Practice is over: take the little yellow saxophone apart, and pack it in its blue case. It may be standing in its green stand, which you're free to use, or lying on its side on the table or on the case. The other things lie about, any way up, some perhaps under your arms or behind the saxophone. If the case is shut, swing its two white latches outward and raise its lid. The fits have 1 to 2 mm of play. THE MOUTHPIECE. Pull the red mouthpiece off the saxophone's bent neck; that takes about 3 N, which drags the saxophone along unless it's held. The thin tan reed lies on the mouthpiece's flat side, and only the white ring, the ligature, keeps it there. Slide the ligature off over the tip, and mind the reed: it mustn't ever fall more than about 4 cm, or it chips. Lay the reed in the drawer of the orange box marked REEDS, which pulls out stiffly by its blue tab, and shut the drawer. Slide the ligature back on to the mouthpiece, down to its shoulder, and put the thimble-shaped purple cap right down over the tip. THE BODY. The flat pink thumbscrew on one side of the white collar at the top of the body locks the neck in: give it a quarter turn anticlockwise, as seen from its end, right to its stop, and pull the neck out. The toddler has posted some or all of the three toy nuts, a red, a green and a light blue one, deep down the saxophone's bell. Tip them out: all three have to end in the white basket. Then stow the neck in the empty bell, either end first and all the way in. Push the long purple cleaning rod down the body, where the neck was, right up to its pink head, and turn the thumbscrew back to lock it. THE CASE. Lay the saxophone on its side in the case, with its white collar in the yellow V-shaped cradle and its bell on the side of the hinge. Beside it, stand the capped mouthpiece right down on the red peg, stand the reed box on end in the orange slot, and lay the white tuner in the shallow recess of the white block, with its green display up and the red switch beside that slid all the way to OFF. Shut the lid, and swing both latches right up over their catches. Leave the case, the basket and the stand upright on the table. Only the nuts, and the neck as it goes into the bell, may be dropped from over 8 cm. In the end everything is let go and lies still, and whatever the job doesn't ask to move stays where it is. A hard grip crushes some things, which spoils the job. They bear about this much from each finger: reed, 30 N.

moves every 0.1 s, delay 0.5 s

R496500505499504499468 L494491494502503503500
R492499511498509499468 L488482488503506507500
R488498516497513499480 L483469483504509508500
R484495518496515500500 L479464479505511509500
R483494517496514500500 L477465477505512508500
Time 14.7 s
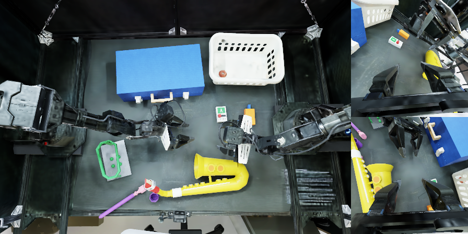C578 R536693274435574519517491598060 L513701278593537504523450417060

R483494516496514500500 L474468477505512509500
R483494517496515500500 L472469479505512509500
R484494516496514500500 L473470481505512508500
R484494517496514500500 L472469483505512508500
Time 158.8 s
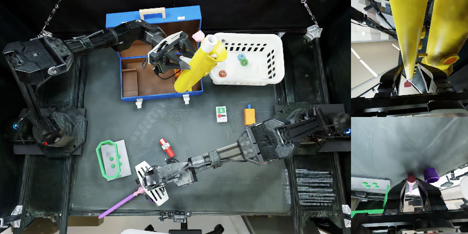C578 R466713227464590476554499416023 L515641319576488437563531571039

R500482500 L478496496504495506490
R502471504503499500490 L465494493506493509490
R502461508506499502490 L459494493507491511490
R500457508506499504490 L462497493506492511490
R504457513509498505490 L464503492506492511490
R510461518512497505490 L464508492506492511490
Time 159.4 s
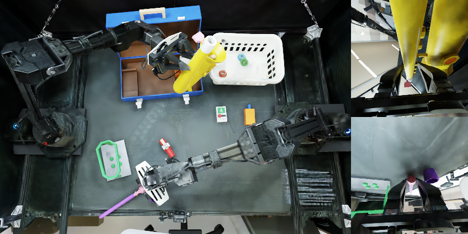C578 R466713227465590476554499416023 L514642318577489437563532571039

R516463522514497504490 L463511492506492511490
R518465524514497504490 L465515494506492511490
R519467525513498503490 L466518494506492512490
R519468526513498503490 L467521494506492512490
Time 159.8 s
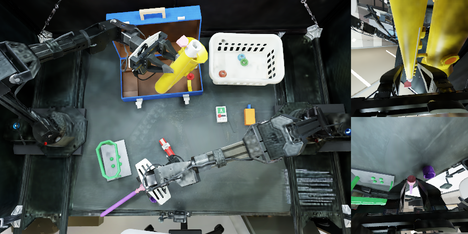C578 R469705231466592482556504417023 L501640315583504445551533579039

R513476519509498502490 L475517496503494509490
R514477519509498502490 L476520496503494509490
R516476523510499502490 L474525495504494510490
R519472528512498502490 L470529495505492511490
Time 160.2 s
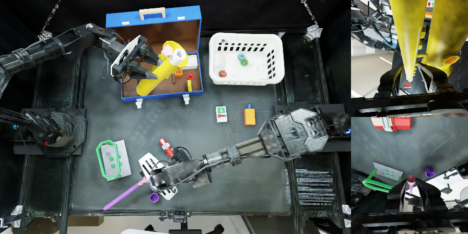C578 R474694240463593495558519421023 L489642312587519454539532586039

R513478521509499502490 L477524498503494509490
R513479522509499502490 L478526498503494509490
R516478525510499502490 L476531497503494510490
R519474530511499502490 L472535496504492511490
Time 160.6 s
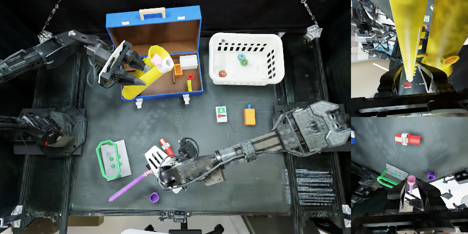C578 R480687248462592506559529425023 L480647310587530462529530591039

R513480523509499501490 L479528497503494509490
R513481525509499501490 L479530498503494509490
R516480528510499501490 L477534497503494511490
R518477533511500501490 L474539497503493512490
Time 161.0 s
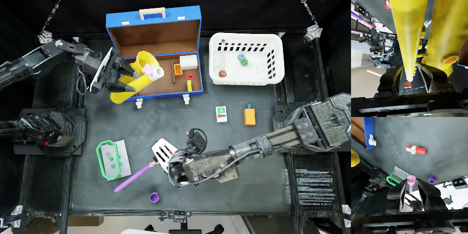C578 R484681254460591514559537429023 L472653308587539469521528594039

R513482527509500501490 L480531498502494509490
R513483527509500501490 L480533498502494509490
R516481529510500501490 L478536498503493510490
R519477533512500501490 L475541497504493512490
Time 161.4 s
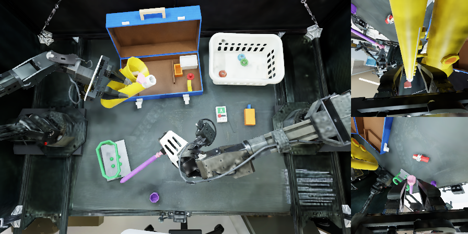C578 R491673263458588524560546435023 L464662306584550479511523597039

R513483526509500500490 L482533497502495510490
R513483527510500500490 L490521497501498506490
R515482529511500500490 L496513497499500504490
R518479534512501500490 L498511498498501503490
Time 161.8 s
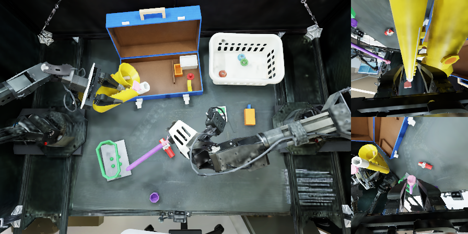C578 R497666271457584532559554440023 L457671305581558487502519598039

R512485526509501500490 L498510498498501503490
R512485526510501500490 L498510498498501503490
R514483529512500500490 L498510498498500503490
R517479534514501500490 L499508499499500503490
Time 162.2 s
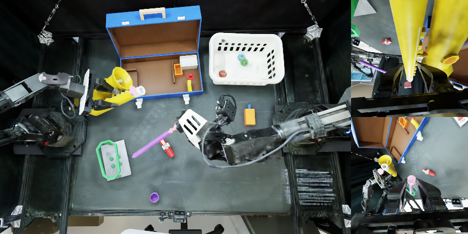C578 R502659280456580541559560446023 L451678305577564495494515599039

R512485527511501500490 L499506499
R511486527511501499490 L500503499
R512484530513501499490 L500502499
R513481534514501500490
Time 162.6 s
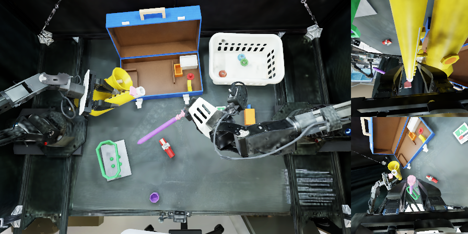C578 R508652289455574549558567452023 L451679304576564494495515599039

R509488525511501500490
R505490523511501499490
R503492521511501499490
R503491521511501499490
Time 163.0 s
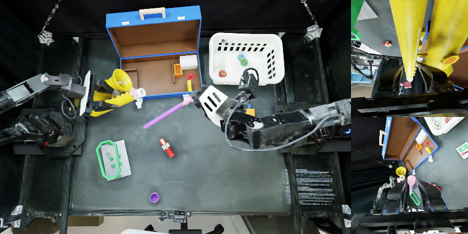C578 R512647297454568557556572459023 L451680304575566494495516599039

R503493519510501499490
R501496515508501498490
R496499512507501499490
R493501510507501499490
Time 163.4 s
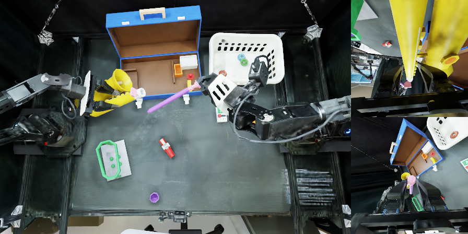C578 R517641306454559566555578469023 L451680304575566494494516599039

R490504509506501498490
R489505508506501498490
R489506509506501498490
R489504509505501499490
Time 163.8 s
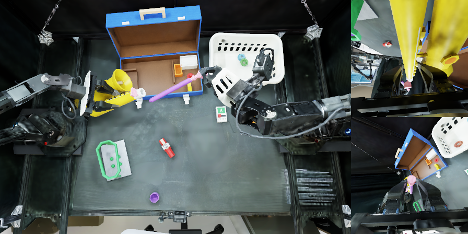C578 R518638312455553572554580475023 L451680304575566494494516599039

R492504506504500499490
R494503504
R495503503
R495504503
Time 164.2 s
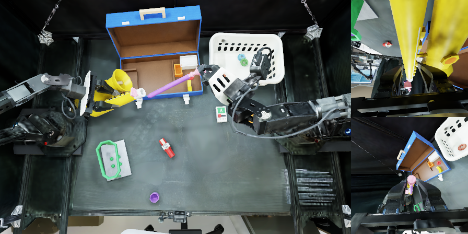C578 R517638314455549575554582479023 L451680304575566494494516599039

R496504503
R496504503
R497502502
R498501501
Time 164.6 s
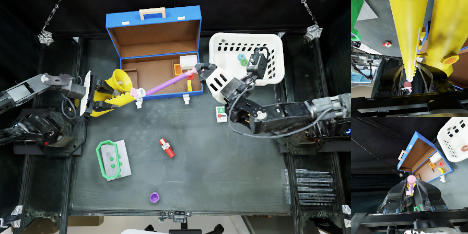C578 R515638315455547576553582481023 L451680304575566494494516599039

hold
hold
hold
hold
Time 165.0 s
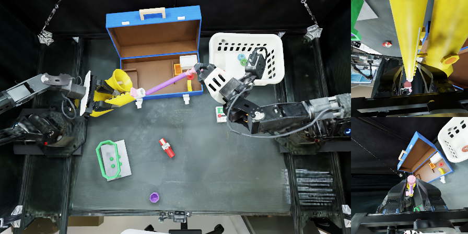C578 R515639315455546577554582482023 L451680304575566494494516599039

hold
R499500501500501500490
R498501502501502500490
R497503503
R496503503502502500490
R495502502
R494502500
R491502499
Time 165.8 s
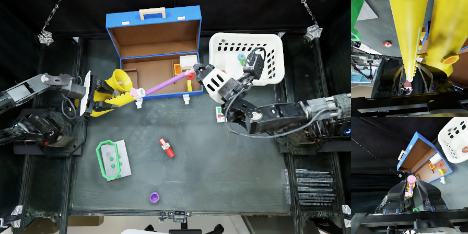C578 R514640316456546577555582482023 L451680304575566494494516599039

R490504498
R489504497
R490504497
R491503497
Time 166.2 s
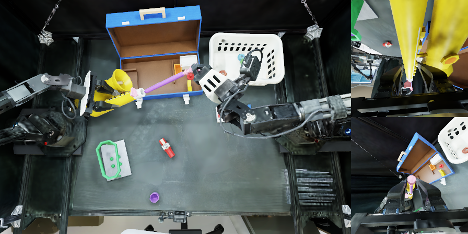C578 R513641317458545579555582482023 L451680304575566494494516599039

R491504497
R492504497
R492503497
R494503497
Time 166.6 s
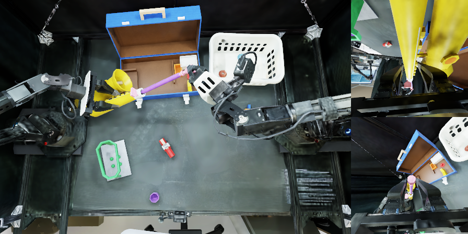C578 R510643316459545579554582482023 L451681304575566494494516599039

R497501497
R499500497
R499499498
R499500498
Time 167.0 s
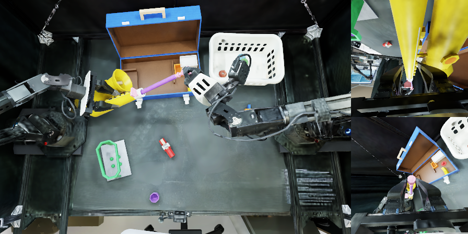C578 R507644316458545579554582482023 L451681304575566494494516599039

R499500498
R499500498
hold
R500499498
R500499498
hold
R495502498
R490505497
R484509496500501500490
R480511495
R474514494
R470517494501501500490
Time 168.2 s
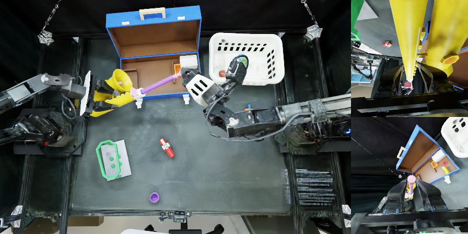C578 R506645316458545579554582482023 L451680304575566494494516599039

R467520494
R466521493
R478513496
R477513495
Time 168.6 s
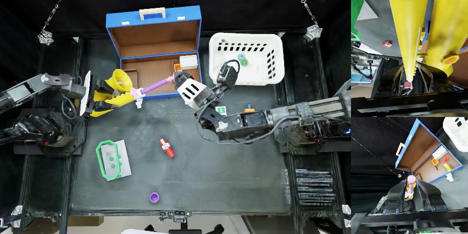C578 R500649314459545579554582481023 L451680304575566494494516599039

R475515495
R479513496
R484510497
R486508497
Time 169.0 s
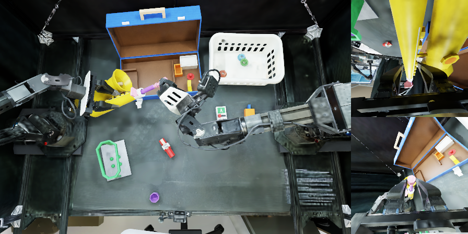C578 R489656312460545580554582481023 L451681304575566494494516599039

R487508497
R488508497
R489507498
R490506499
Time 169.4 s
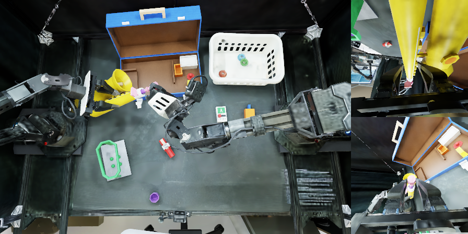C578 R482661311460544580554582482023 L451681304575566494494516599039

R492505499
R496503500
R496503500
R496504500
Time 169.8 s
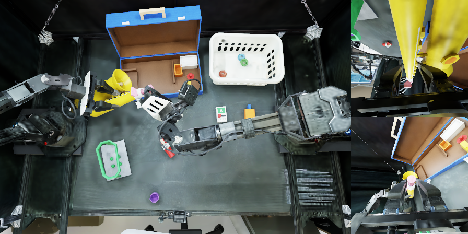C578 R477663309460544580554582482023 L451681304575566494494516599039

R495504500
R494504500
R495503499 L501498499
R496502499 L502497499
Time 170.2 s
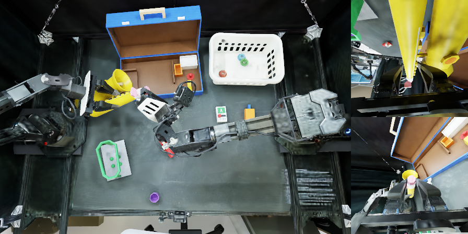C578 R474665309460544580554582482023 L451681304575566494494516599039

R497503499 L502497499
R497502499 L502497499
R497502499 L502497499
R497502499 L502497499
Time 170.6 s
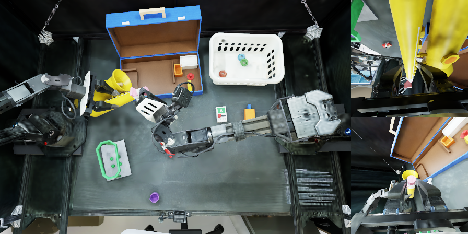C578 R474666309461544581554582482023 L450681304574567494494515599039

R497502499 L502497499
R497502499 L503496499
R498502499 L503496499
R498502499 L503496499
R497502499 L503496499
R497502499 L503496499
R497502499 L502497499
R497502499499498500514 L502497499
R498502499500498500512 L502497499
R497502499499498500510 L503496499
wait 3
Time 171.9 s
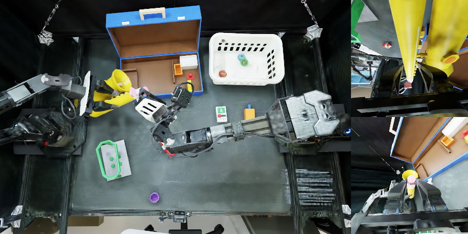C578 R473666309461544581554582482024 L450681304574567494494515599039

hold
hold
R507496502
R514491503
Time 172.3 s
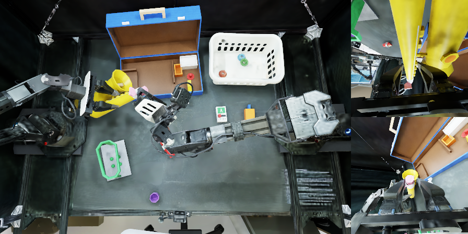C578 R473666309460544581554582482034 L451681304574567494494516598039

R522488504495497497500
R527485503491496494500 L499500503
R528484503487494491500 L497503503
R527486503484493490500 L498503503
R527488501483492489500 L510501500500501504490
R527489499482492489500 L523500496500503508490
R525489497484493491500 L534498490500505511490
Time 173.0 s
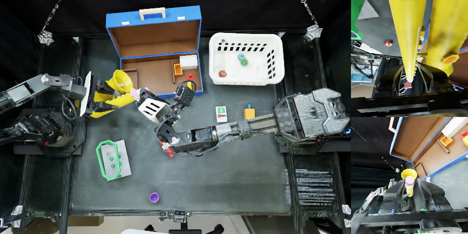C578 R476665308458548577557580482034 L452680303575565493495516599039

R523490497485494492500 L539498488500506512490
R521490497487495493500 L538498490501506511490
R521489498488496493500 L538497491502507511490
R520487497488496494500 L539497491502506512490
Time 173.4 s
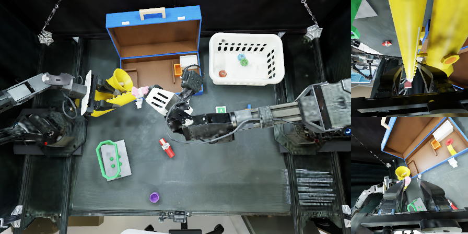C578 R484661307459566563571567476034 L453680304574567493494516598039

R519486497488495494500 L538496491501506512490
R519486496488495494500 L538496490501507512490
R519486496487495494500 L538497490501507512490
R519486496488496494500 L537497490501506511490
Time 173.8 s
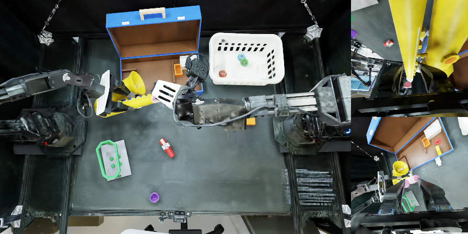C578 R491660305464580548581553473034 L466679301563577488497518598039

R519485495488496494500 L538495490502506511490
R520487494488495494500 L539494489501506511490
R519487495488495494500 L538494490501506511490
R521487494486494493500 L523496493501504507490
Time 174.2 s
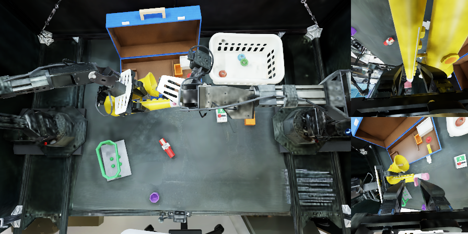C578 R497659303470589534588540474034 L480678299550585484501518598039

R524486493484493491500 L509496496501502503490
R525489491482492490500 L501496499
R523492491483492489500 L500496499
R515495495488495493500 L500496499
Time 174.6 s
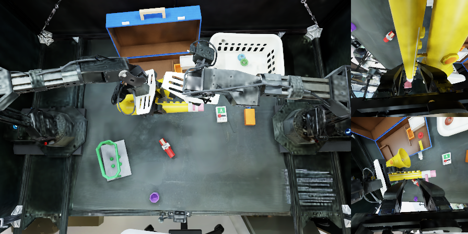C578 R503657301477595521593528475034 L492677296538591481504519598039

R513498495489496493500 L500497500
R512499494489495493500 L499497499
R512500495489495493500 L500497499
R508498497492498496500 L500497498
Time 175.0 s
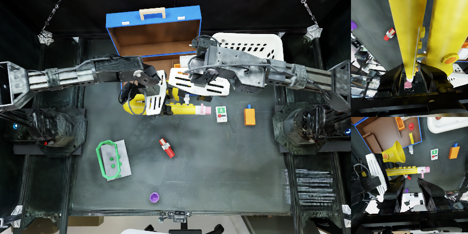C578 R510654298487599502597513482034 L498677295531593480506519598039

R506500498494499497500 L500497499
R505502498495499497500 L500497500
R505504498494498497500 L500497500
R505504498494498496500 L500497500
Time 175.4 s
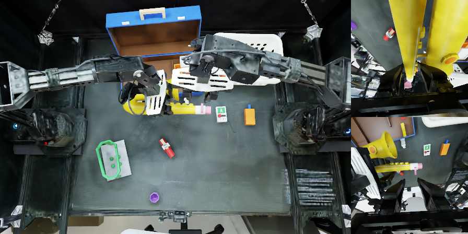C578 R516653295500599486599499490034 L498677295531593480505519598039

R505504498495499497500 L500498500
R504502499496500498500
R503500500
R503500501
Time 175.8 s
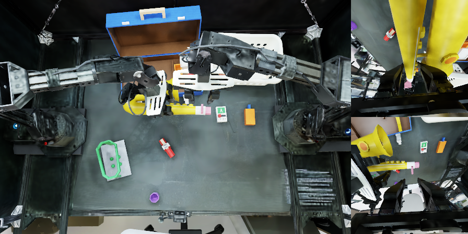C578 R518654294505598480600494493034 L498677295531593480506519598039

R502500501
R502500502
R503500502
R502499501
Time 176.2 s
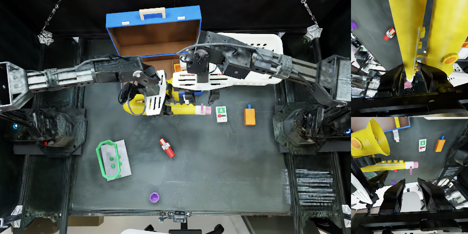C578 R519655293508597476599491496034 L498677295531593481506519598039

hold
hold
hold
hold
hold
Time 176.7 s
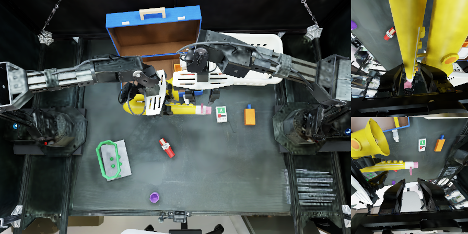C578 R519656293508596475599490496034 L498676295532593481506518598039

hold
R502505501501501503490
R503510503501501505490
R501516501501501505494
R501518498
R500518496
R500511496
R499509495
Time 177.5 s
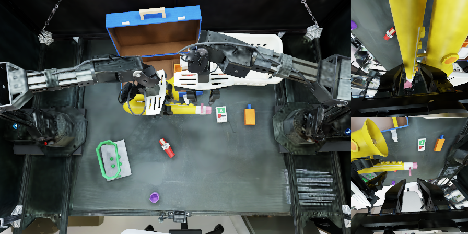C578 R520657294508596474599491495028 L498676295532593481506518598039

R500508495
R499508495
R499507494
R499507493
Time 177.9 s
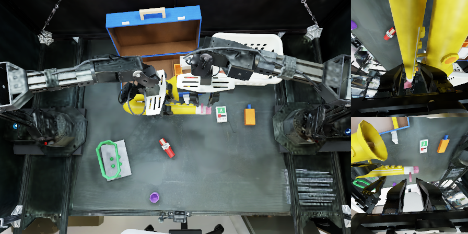C578 R521663294505597475600493493025 L498676295532593481506518598039

R499507493
R499506494
R499503495
R499501495
